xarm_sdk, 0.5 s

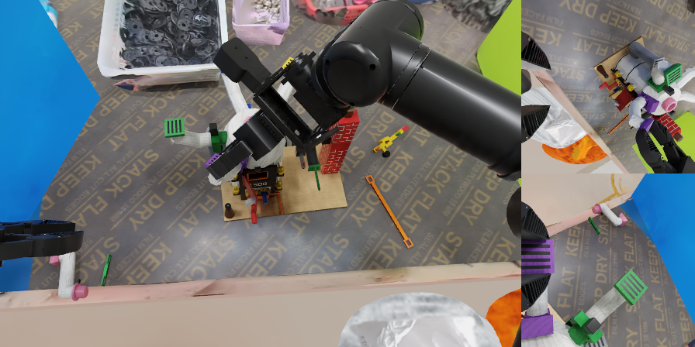R 444 69 273, -9 61 -79, 80 -43 -42, 36. L 319 298 272, 25 -73 -63, -49 -66 57, 38. Camera 146 3 873, 42 0 -91, 0 -100 0
right.set_servo_cartesian([443.8, 69.5, 273.0, -152.1, -26.7, 48.6])
right.set_gripper_position(322)
left.set_servo_cartesian([318.6, 297.9, 272.1, 137.7, -31.6, -10.8])
left.set_gripper_position(346)

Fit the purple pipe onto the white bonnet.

right.set_servo_cartesian([435.4, 73.7, 266.0, -161.0, -28.3, 52.8])
right.set_gripper_position(0)
left.set_servo_cartesian([318.7, 297.8, 272.1, 137.7, -31.7, -10.9])
left.set_gripper_position(353)
